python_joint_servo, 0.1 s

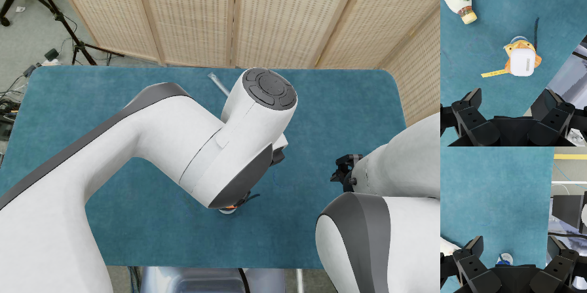R joints -1 -42 0 -154 -1 113 44, 329 -256 317, 1 -2 -100, -100 -1 -1, 85. L joints -2 -7 -34 -128 2 112 -19, 380 -15 272, -9 18 -98, -89 -46 -1, 85. Camera 228 -19 855, 37 1 -93, 3 -100 0
right.servo_j([-0.017, -0.726, 0.007, -2.688, -0.013, 1.972, 0.766])
right.gripper.move(0.085)
left.servo_j([-0.042, -0.120, -0.595, -2.232, 0.030, 1.961, -0.338])
left.gripper.move(0.085)

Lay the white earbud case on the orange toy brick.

left.servo_j([-0.038, -0.154, -0.576, -2.226, 0.009, 1.924, -0.298])
